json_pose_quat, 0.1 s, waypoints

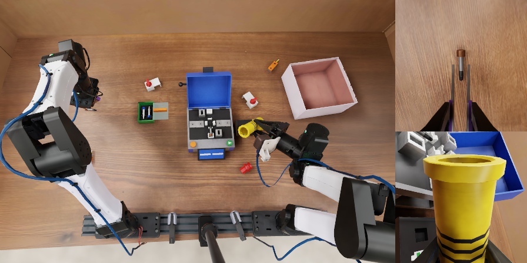R 303 -167 94, 65 70 -30, 58 -20 79, 34. L 406 404 79, 2 26 -96, 99 -14 -1, 19. Camera 63 31 787, 31 -1 -95, -1 -100 0
{"right": {"position": [0.303, -0.167, 0.094], "rotation": [0.046, 0.504, 0.631, 0.589], "gripper": 0.034}, "left": {"position": [0.406, 0.404, 0.079], "rotation": [0.092, -0.749, -0.648, -0.096], "gripper": 0.019}}

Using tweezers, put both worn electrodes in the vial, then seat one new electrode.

{"right": {"position": [0.303, -0.168, 0.095], "rotation": [0.049, 0.501, 0.633, 0.588], "gripper": 0.022}, "left": {"position": [0.408, 0.402, 0.082], "rotation": [0.090, -0.750, -0.648, -0.096], "gripper": 0.018}}
